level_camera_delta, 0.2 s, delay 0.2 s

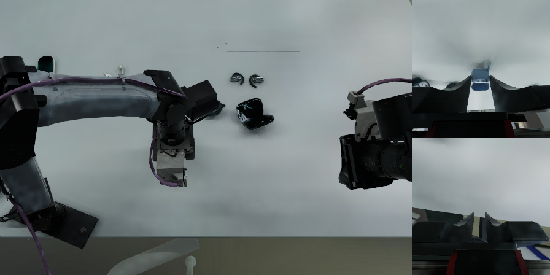R 293 566 194, -7 91 40, 99 1 16, 27. L -84 666 330, -3 100 -1, -100 -3 -6, 46. Camera 706, -1 89 45, 100 1 0

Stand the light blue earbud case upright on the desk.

R500500500500500500501 L497506502500502499483
